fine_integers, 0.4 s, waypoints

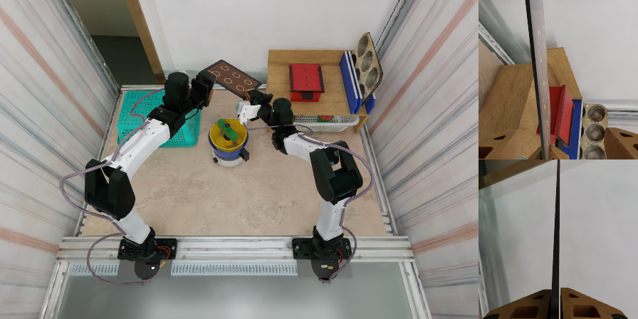R 494 -45 251, 78 63 3, 20 -29 94, 2. L 485 72 306, 83 -48 -28, 15 -28 95, 49. Camera -168 -28 960, 48 1 -88, 0 -100 -1
49436,-4499,25091,11401,15909,19416,245,48507,7249,30645,17579,8205,8273,4905

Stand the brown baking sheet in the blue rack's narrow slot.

49438,-6439,27056,12119,15335,19699,0,45121,12430,31145,18462,8024,8103,4961
